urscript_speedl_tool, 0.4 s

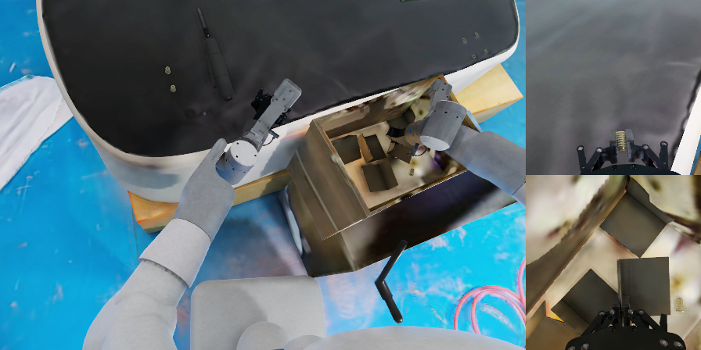R 505 738 405, 21 91 35, 90 -4 -42, 3. L 153 682 463, 40 32 86, 86 18 -47, 11. Camera 1486, 16 92 35, 99 -17 0

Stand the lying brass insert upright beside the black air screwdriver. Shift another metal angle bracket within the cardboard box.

speedl(in_tool([0.004, -0.029, -0.004, 0.06, -0.01, 0.02]), a=5) # right
rq_move(255) # right
speedl(in_tool([0.010, 0.001, -0.005, 0.00, 0.00, 0.00]), a=5) # left
rq_move(255) # left
